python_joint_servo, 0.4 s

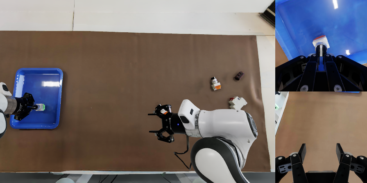R joints 42 -16 -16 -137 50 130 -98, 411 -68 228, -4 70 -71, 100 6 0, 66. L joints 10 -4 -1 -135 -1 131 -60, 479 509 93, -1 0 -100, 95 -31 -1, 9. Camera 454 2 875, 14 -2 -99, 0 -100 2
right.servo_j([0.729, -0.281, -0.278, -2.395, 0.870, 2.275, -1.713])
right.gripper.move(0.066)
left.servo_j([0.167, -0.077, -0.021, -2.361, -0.013, 2.290, -1.048])
left.gripper.move(0.009)

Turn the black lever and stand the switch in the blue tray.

left.servo_j([0.163, -0.076, -0.016, -2.365, -0.013, 2.299, -1.034])
left.gripper.move(0.000)
